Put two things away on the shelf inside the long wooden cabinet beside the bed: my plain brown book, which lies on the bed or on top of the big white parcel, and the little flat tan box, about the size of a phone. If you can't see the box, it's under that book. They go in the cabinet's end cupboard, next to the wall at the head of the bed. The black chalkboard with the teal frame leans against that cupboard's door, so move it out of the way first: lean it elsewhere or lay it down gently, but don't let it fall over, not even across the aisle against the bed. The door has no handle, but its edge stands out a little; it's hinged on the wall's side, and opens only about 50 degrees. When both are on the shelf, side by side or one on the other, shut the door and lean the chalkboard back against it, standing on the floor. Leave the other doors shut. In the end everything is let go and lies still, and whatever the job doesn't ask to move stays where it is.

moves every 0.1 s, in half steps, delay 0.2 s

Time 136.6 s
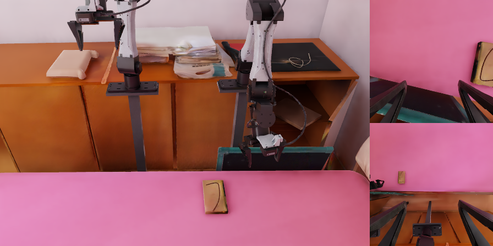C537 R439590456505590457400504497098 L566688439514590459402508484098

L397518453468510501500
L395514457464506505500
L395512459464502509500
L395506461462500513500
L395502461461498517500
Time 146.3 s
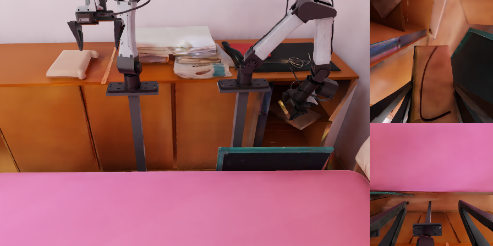C537 R439590456505590457400504497098 L614698530472593522524529407073

L636572618534458435490
L634566620538460435490
L634556620542462435490
L634548620544462435490
L634538620548462433490
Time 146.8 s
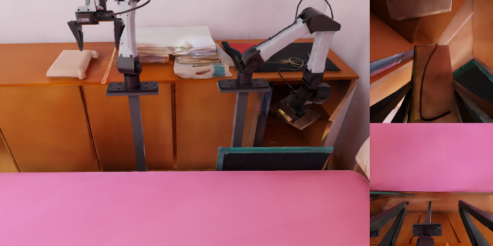C537 R439590456505590457400504497098 L624719552481594529557534426073

L632528622550462432490
L630518622552462430490
L626510624552460428490
L624500624552458426490
L620492624554458424490
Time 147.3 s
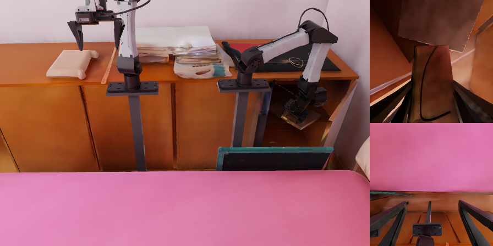C537 R439590456505590457400504497098 L635733569494589546578533447073

L612480622554458424490
L606472619552458424490
L591460593542468435490
L580450568534478449490
L569444548527486459490
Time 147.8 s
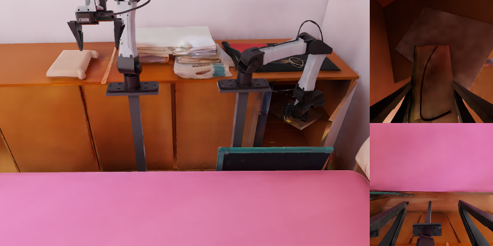C537 R439590456505590457400504497098 L644742585504577563594520471073

L565448540523490465490
L563450536521490467490
L561452534521492469490
L555456530517492471490
L545462523513496476490
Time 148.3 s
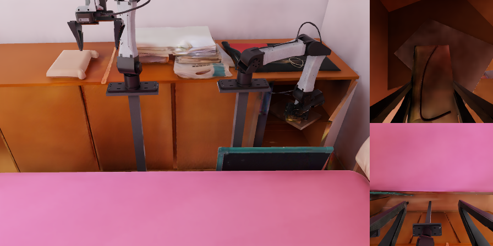C537 R439590456505590457400504497098 L647741589506572569596514477073

L536470515509498480490
L532476511506500486490
L526480507504500490490
L518486505502500494490
L514488502
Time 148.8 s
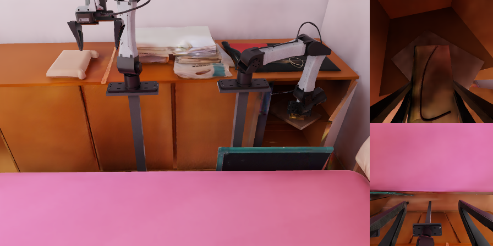C537 R439590456505590457400504497098 L651738592511567573598506480073

L512490502
L510492500
L506496500
hold
L496504498
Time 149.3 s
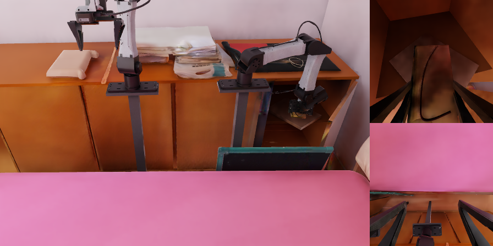C537 R439590456505590457400504497098 L653736593512566574598504481073

L496504498
L496504498
L496504498
L496504498
L496504498
L498504498
L498504498
L504520512
L507538526500502500490
L509554532498504500490
L487576530496506506490
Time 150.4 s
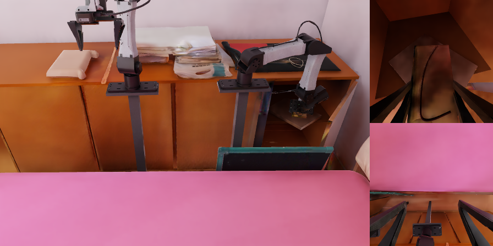C537 R439590456505590457400504497098 L654736593512566574598504481073

L468582513494506512490
L470574501494506512490
L478558491496506508490
L482546491496506506490
L480540491496504508490
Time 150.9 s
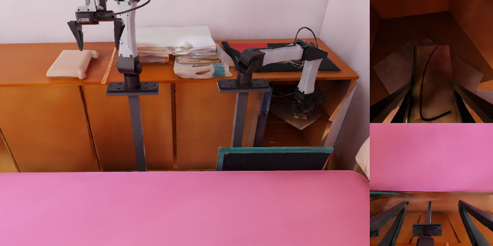C537 R439590456505590457400504497098 L658742599514565575598501481073

L476538489496504508490
L476536489496504508490
L472536487496504508490
L472536487496504508490
L472536489496504508514
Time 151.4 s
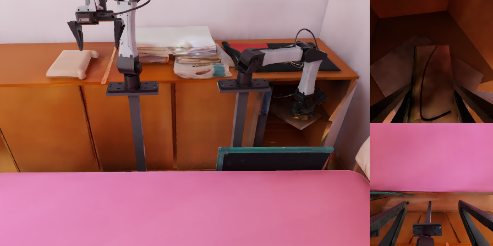C537 R439590456505590457400504497098 L659743600515565575598501480073

L476532489496504508514
L486518494498502504512
L498504500
L504498502
hold
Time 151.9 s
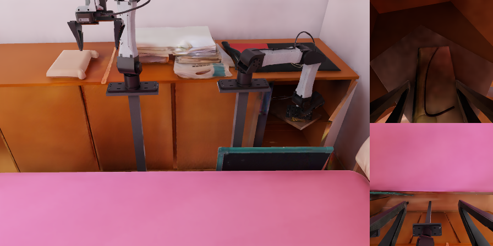C537 R439590456505590457400504497098 L655748598513567574598505479085

L498494490500500498513
L497490478500500500513
L489480452500500500507
L490468432
L500464442
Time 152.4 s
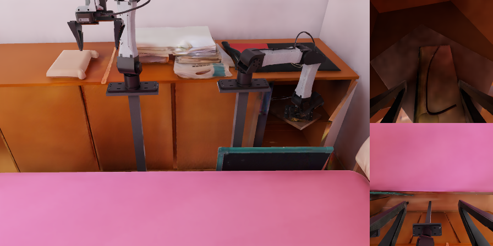C537 R439590456505590457400504497098 L654748597513567573598505478097

L512462442506502494500
L518460447510502490500
L515460462512500490500
L523466463514504488500
L529472467516506486500
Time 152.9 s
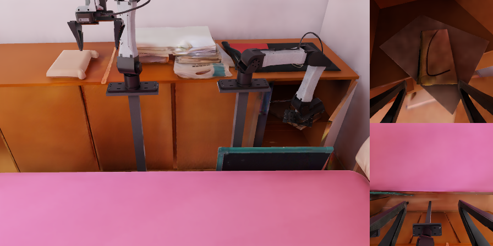C537 R439590456505590457400504497098 L650748583515568572596507473098

L525476469516506486500
L513492480514502490500
L498510488510500496500
L488520494508498500500
L486514498506496502500
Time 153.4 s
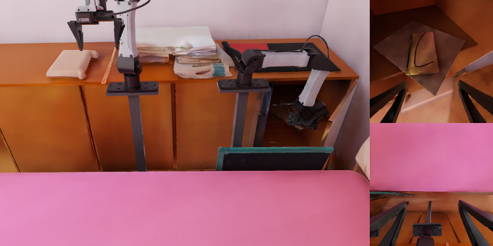C537 R439590456505590457400504497098 L656746576524562575594502467098

L490510498506496502500
L494508500506496500500
L492512500506496500500
L486516498504496502500
L484516498504496502500
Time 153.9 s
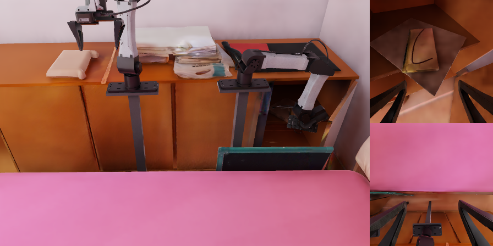C537 R439590456505590457400504497098 L656749576525561575594502467098

L488510498504496502500
L490504498504496502500
L490500500504496502500
L488498498504496502500
L488500498504496502500
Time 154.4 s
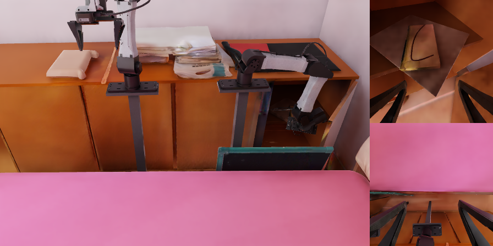C537 R439590456505590457400504497098 L655751576525561575594502467098

L488500498504496502500
L488500498
L490502498
L492502500
L494502500
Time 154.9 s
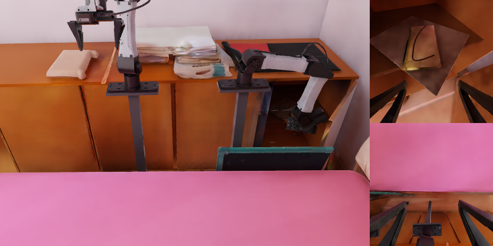C537 R439590456505590457400504497098 L655751576524560577595503469098

L496502500
hold
hold
L498502500500500502481
L500504502500500500481
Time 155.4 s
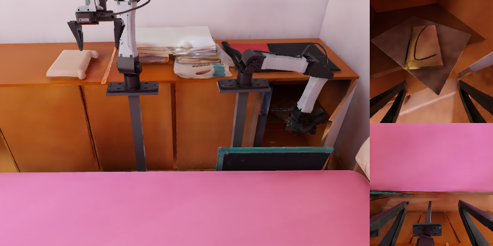C537 R439590456505590457400504497098 L654751576523559577595503469098

L500506504500500500473
L502506508500500500483
L506502516500502498490
L511498524
L513496538500500498500
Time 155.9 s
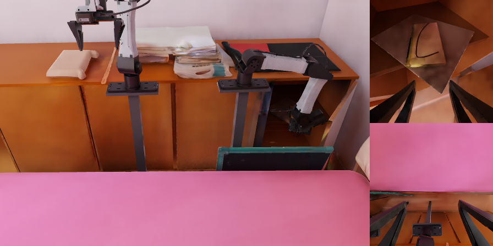C537 R439590456505590457400504497098 L653753576522560577595505469063

L513496548
L508496558
L504496562500496498500
L502496562502494498500
L502498562
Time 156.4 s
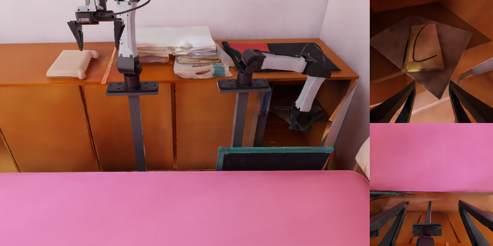C537 R439590456505590457400504497098 L654752581523560577595504469062

L504498560
L502498560500498500500
L503496546
L505496542
L505496540
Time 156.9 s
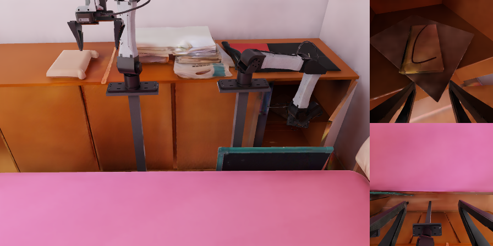C537 R439590456505590457400504497098 L654753590520560577596504472062

L507496540500500500500
L507494536
L507494532
L507496530
L507496534502500498500
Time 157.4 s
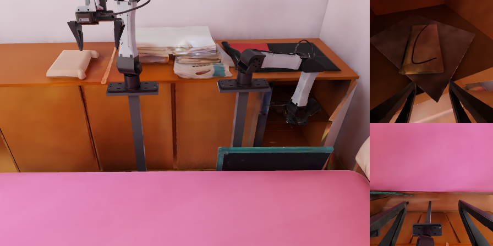C537 R439590456505590457400504497098 L654753595519560577596504473062

L507494538
L505494536
L505494530
L505494524
L505496520
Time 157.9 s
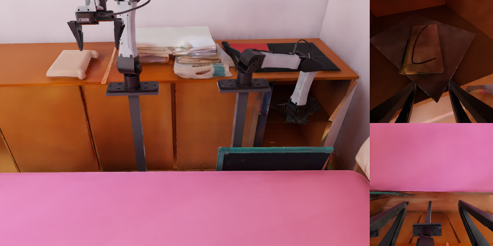C537 R439590456505590457400504497098 L654753598519560578596505473062

L505494520
L505494520
L505496520
L505494518
L506496512
L506496504
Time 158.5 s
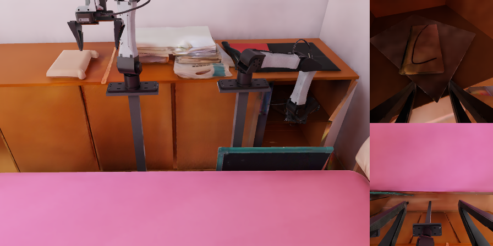C537 R439590456505590457400504497098 L654753599519560578596505473062

L506496500
L506496500
L506496500
L506496500
L506496500
L506496500
L506496500
L506496500
L506496500
L506496500
L506496500
L506496500
L504498500
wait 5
L497492470498498500500
L492484442
L478460419494496502500
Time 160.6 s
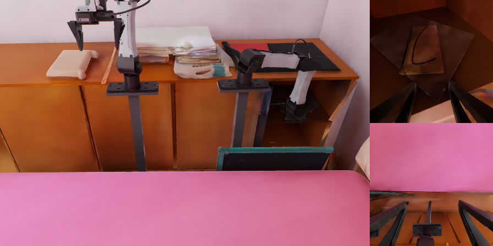C537 R439590456505590457400504497098 L654752601519560578596504473062

L477432409490494504500
L480402419484490504500
L480388429480490507500
L480404431469510531494
L474430427458530557494
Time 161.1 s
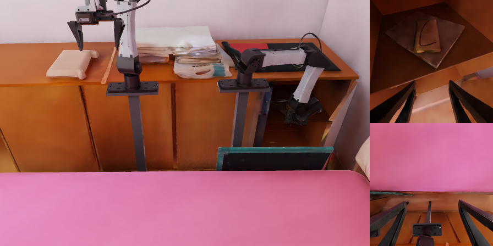C537 R439590456505590457400504497098 L649743584518565574596505472062

L465446415448550574490
L451450398439566584493
L442432380431574586489
L442414364427576582492
L448386358430570572487
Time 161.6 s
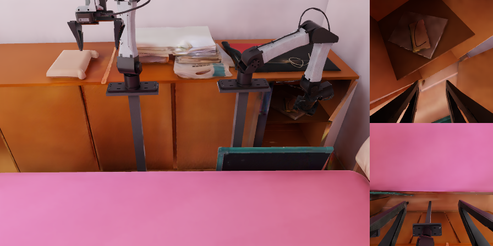C537 R439590456505590457400504497098 L651725573513583555585520450049

L446368358434560564491
L446354368442546556488
L446346376448534548493
L444344376455526543488
L444344374461522537492
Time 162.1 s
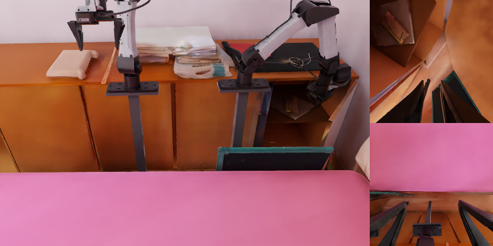C537 R439590456505590457400504497098 L655701552504598521553516417031

L462372357467518531487
L479400343473516523491
L497452332481510517490
L505490332488504514494
L502530358492498512491
